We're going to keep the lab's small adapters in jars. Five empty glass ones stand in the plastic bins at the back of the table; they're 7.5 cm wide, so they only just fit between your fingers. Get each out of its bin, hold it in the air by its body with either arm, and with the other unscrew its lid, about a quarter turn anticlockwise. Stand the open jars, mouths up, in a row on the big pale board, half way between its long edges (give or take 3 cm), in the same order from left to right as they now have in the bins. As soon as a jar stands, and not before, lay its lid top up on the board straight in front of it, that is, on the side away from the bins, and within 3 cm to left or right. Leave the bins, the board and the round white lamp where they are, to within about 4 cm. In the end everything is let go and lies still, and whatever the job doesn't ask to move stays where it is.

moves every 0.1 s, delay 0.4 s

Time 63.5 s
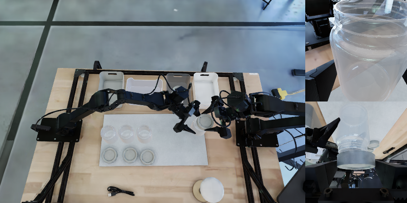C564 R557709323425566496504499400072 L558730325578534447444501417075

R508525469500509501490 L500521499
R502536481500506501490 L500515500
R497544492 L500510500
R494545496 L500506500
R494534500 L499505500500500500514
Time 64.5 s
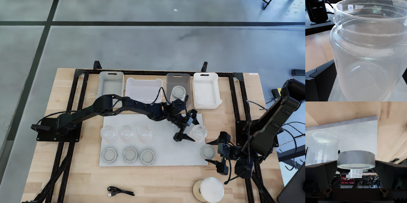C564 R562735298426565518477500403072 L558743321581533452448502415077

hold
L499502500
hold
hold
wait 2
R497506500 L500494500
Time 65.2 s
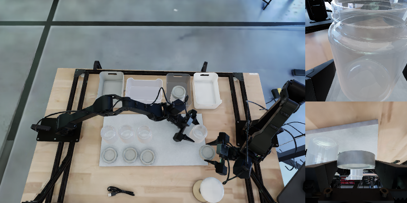C564 R562737298426565518477500403072 L558744321581534451448502415079

R494511500 L500488500
R488521500 L499474501
R483527498 L498465501
R485527499 L492458504
R489523499 L486455508
R495516500 L484462509
R499511500 L485470508
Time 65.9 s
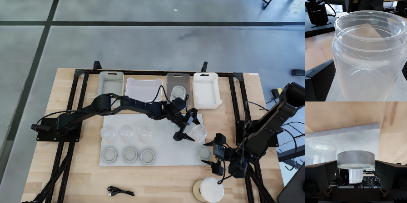C564 R558742298426565518477501403072 L558738321580534452448501415079

R500506500500500500514 L491484504
R500503500500500500508 L496493502
R501502500500500500507 L499499500
hold
hold
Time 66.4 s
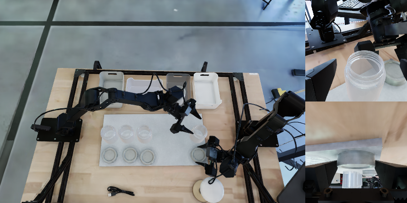C564 R555751298426565518477501403072 L552720325581534452448501414079

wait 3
R500495500 L496499502500498500500
R501490500 L493498504499495500500
R506479500 L484496507499491500500
R512471501 L476494511499487500500
R515463500 L471494514500484501500
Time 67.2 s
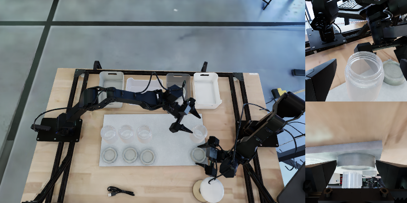C564 R555752298426565518477501403079 L551719325581534452448501414079

R518462502 L470494515499483501500
R515457501 L467494516499482500500
R513455502 L465492516499482500500
R505459510500501499500 L464492517499482500500
R500466518500501497500 L464492517499481500500
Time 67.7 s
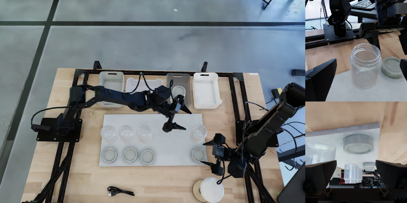C564 R560739298426565518477501403079 L541716330588535468466501406079

R491480534499502495500 L464492517499481500500
R486490545498502494500 L464492517499481500500
R482497554498503493500 L468492516500483500500
R480500556498503492500 L471494513500485500500
R479500558497504493500 L479496510499489500500
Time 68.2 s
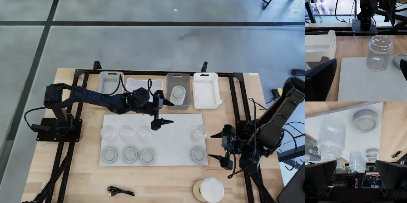C564 R563720304428566519475501403079 L524712338594535497497501400079

R478500558497503493500 L486498506499493500500
R479500556498503493500 L494499503500497500500
R480500554498503493500 L498500501
R480500555498504493500
R479500557497504493500
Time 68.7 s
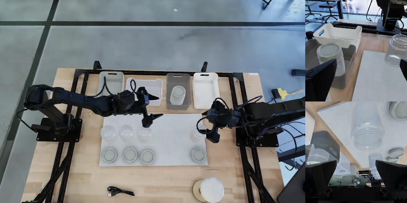C564 R555719331439577520469500405079 L510709345592535521522501402079

R480499553498503494500
R483499548498503495500
R488500533498502496500
R491499522499501497500
R495500509
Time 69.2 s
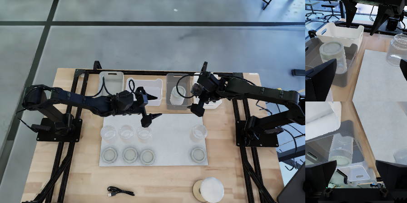C564 R546720360450585520462499407079 L509709345591535522523501403079

R498500503
hold
hold
R497504500
R495509501
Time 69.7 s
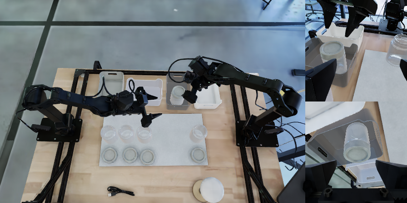C564 R542720373456588519460499408079 L509709345591535522523501403079

R491516503
R489520505
R488521504
R489520504
R492515504
R494511503
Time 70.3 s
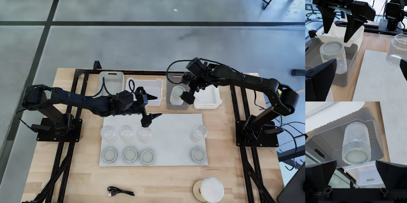C564 R539724373456588518460499408079 L509709345591535522523501403079

R496506502
R497504501
R498502500500500501480
R500501500500500501480
R500501500500500500487
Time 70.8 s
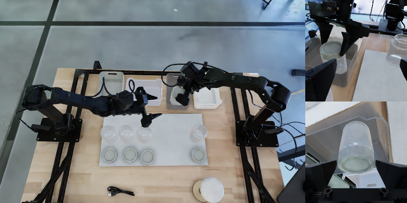C564 R535732375456588518460499408079 L509709345591535522523501403079

R500500501500500500488
R500500501500500500487
hold
hold
hold
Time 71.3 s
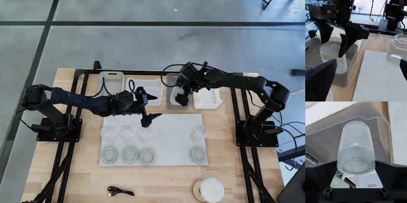C564 R534733375455587519460499408072 L509709345591535522523501403079

R500494500
R500488499
R500472500
R500460500 L501501500500501500500
R499453500 L504504500500505500500
R500452500 L507506500500508500500
R501460494500504501490 L510509499501512500500
R501468487500508501490 L513510499501515500500
R501484471500517500490 L514512499501516500500
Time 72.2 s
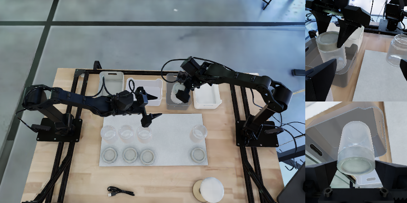C564 R534722375456588518460499408072 L510709345591534521522501403079

R501494460500524500490 L514512499501516500500
R502501454500528501490 L513512499501516500500
R503503453500529501490 L512510499501516500500
R502506456501528500490 L512510499501514500500
R502509459500527500490 L512510499501514500500
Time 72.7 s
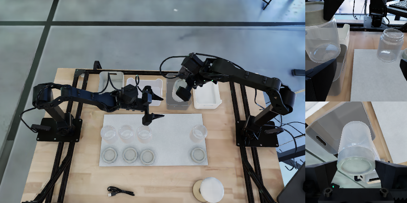C564 R534707367459588525447499415072 L515714345594535500500501400079

R501509473500519501490 L508507499500510500500
R501507483500512501490 L505504499500507500500
R500502494501505500490 L503502500500503500500
hold
hold
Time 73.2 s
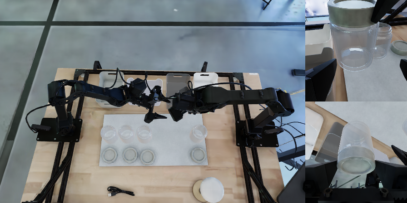C564 R534710345475587542414500449072 L521719344591534477475501403079

hold
hold
L505502499
L509505498
L516508496
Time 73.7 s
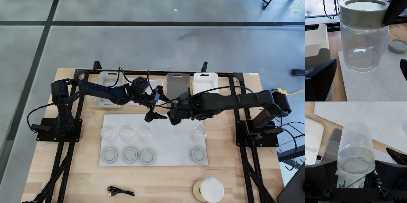C564 R534712343479587545410501455072 L522720344590535474472501404079

L520509495
L523508494500500499500
L524504494
L519501495
L514500497
L508500498
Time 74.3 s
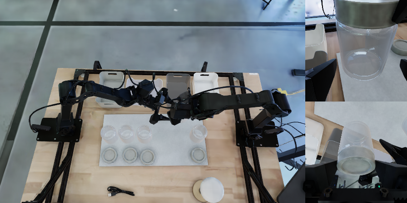C564 R534711343479587545410501455072 L528724343590534473471501404079

L506500498
L503501499500500500484
L501501500500500500484
L500500500500500500489
L500500499500500500489
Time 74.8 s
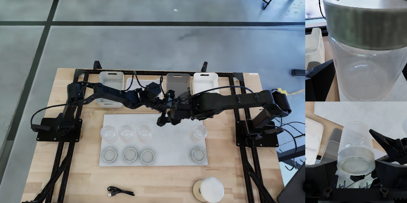C564 R534711343478587545410501455072 L536724341590534474471502404079

L500500500500500500489
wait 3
R500501500500496500490 L500500499501504501490
R499501500499491501490 L500500499501507501490
R499500500500483500490 L500501499501514500490
R499500499500477499490 L499501497501520500490
R498500498500472500490 L499501496501524500490
R499500497500470500490 L498500496501525500490
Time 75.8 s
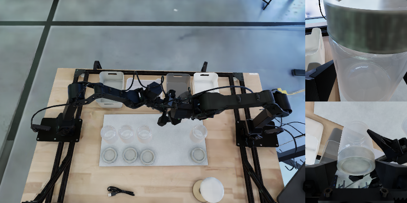C564 R534711343477587544412500453072 L536724341590534472470502405075

R499500499500471500490 L498500497501524500490
R499499499501473500490 L498500497501523500490
R500499498500475500490 L498500497501522500490
R499498498500477500490 L498501497501520501490
R500497500500482500490 L498501498501515500490
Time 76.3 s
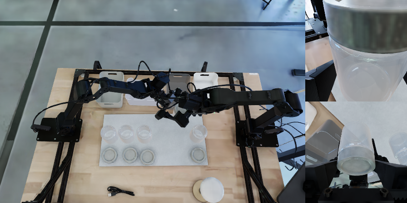C564 R534712342461587529440500420072 L536725340574534443438502421075

R500497500501487500490 L499501498500511500490
R500494500500494500490 L500503498500506500490
R500492500 L500506499
R501494500 L500505499
R500497499 L500504500
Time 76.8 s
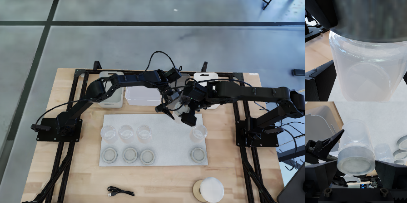C564 R533710342452587512474499403072 L535726340552535422417502445075

hold
hold
hold
hold
hold
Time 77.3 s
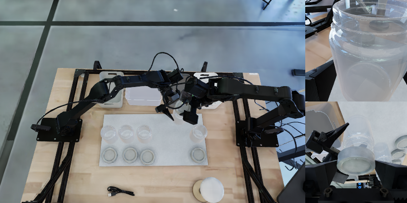C564 R534707342452587511477499403072 L535728339549535420415502448075

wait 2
R500501493500504500490 L501499495499496499490
R500502487500508500490 L501500490499492499490
R500505475500515500490 L502501479499485500490
R500505467500520500490 L503501472499479500490
R500507458500526500490 L504502467498475500490
R500508454500529500490 L504503466497474500490
R499508450500531500490 L503514475498480500490
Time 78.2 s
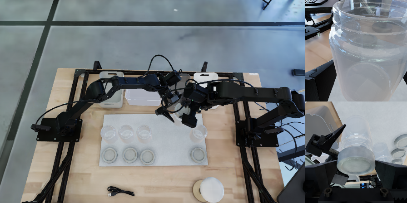C564 R533708338453587514470499405072 L535728336556534424419502442075

R500508449500532500490 L502523484499487499490
R500512452500530501490 L501530495500494500490
R500516456500527501490 L501531499
R500527473500517500490 L500523501
R500535486500508500490 L500516501
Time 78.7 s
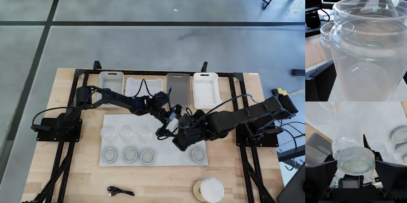C564 R532712316465587535430500429072 L536732321579534449445501416075

R499543497 L500509500
R499545499 L500506500
R500535500 L500503501500500500514
R499523500 L500504501500500500506
R499510500 L500502501500500500505
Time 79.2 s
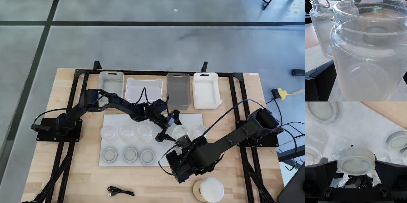C564 R532725301477586545411500454072 L536743320580534451448501415075

R500503500
hold
hold
hold
R500506500 L500495500
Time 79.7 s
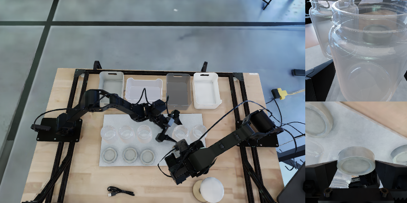C564 R531737301478586545411500455072 L536744320581533451448502415079

R500513500 L499489500
R500523500 L499477500
R500529500 L498470501
R500527500 L494463504
R500522500 L488461507
R499514500 L485464508
R500510500 L485468508
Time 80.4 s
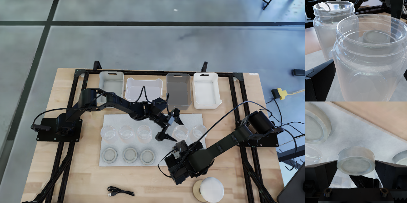C564 R532743301477586545411500455072 L536738320581534451448501415079

R500505500500500500514 L490479505
R500502500500500500508 L494489502
R500501500500500500507 L498497500
hold
hold
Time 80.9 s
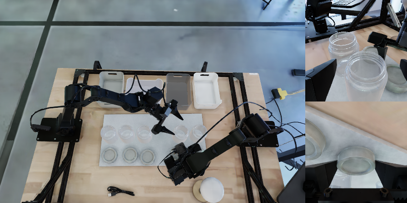C564 R531752301477586545411500455072 L531720324581533451448501415079

hold
R500495500 L497499500
R500489500 L495498500
R500478500 L491495499
R500470500 L488492500
R500462500 L484490500
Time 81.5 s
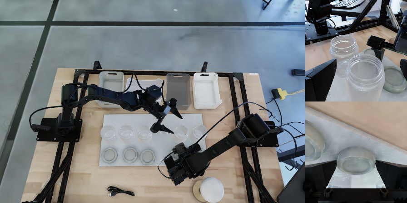C564 R531752301477586545411500455079 L530718324581533451448501415079

R500457500 L483489499
R500454501 L482490499
R501454500 L482490499501500501500
R501457500 L485491500
R500460500 L488492500
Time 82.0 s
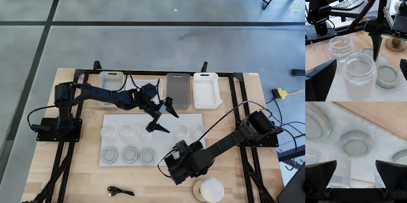C564 R531739301477586545411500455079 L525715324581533451448501415079

R500470500 L492495500
R501478500 L495498499
R500489500 L498499500
R500496500
hold
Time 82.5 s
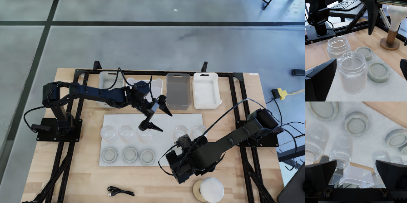C564 R531718301478586545411501455079 L517710324581534452448502415079

hold
hold
hold
hold
hold
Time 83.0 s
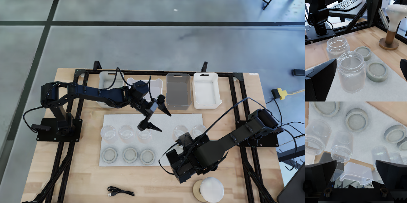C564 R531713301478586545411501455079 L517710324581534452448502415079

hold
hold
hold
hold
hold
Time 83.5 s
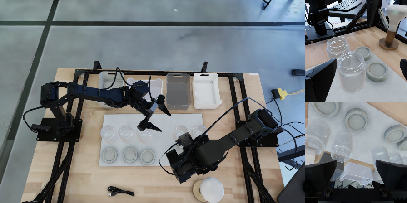C564 R531713301477586545411500455079 L516710324581534452448502415079

hold
hold
hold
hold
hold
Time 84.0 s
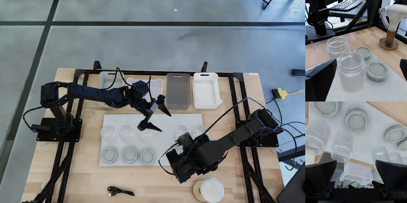C564 R531713301477586545411500455079 L516710324580534452448502415079

done
